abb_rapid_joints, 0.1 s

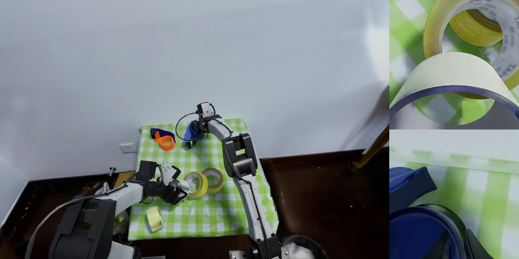R joints 14 145 123 -28 3 3, 624 -69 59, 63 10 -77, 17 -99 0, 13. L joints -12 83 32 -10 35 17, 267 65 57, 27 -65 -71, -68 -66 34, 81. Camera -121 -11 829, 69 -1 -72, -6 -100 -4
T_ROB_R: MoveAbsJ [14.4,145.3,123.3,-28.1,3.4,3.5], vmax, fine, tool0;
T_ROB_R: g_MoveTo 13.4;
T_ROB_L: MoveAbsJ [-11.8,83.1,32.4,-9.9,35.2,17.1], vmax, fine, tool0;
T_ROB_L: g_MoveTo 81.3;

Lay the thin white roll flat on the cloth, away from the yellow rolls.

T_ROB_R: MoveAbsJ [14.3,146.2,121.6,-26.0,3.0,3.4], vmax, fine, tool0;
T_ROB_R: g_MoveTo 0.0;
T_ROB_L: MoveAbsJ [-11.8,79.3,36.2,-18.3,35.4,17.2], vmax, fine, tool0;
T_ROB_L: g_MoveTo 73.2;
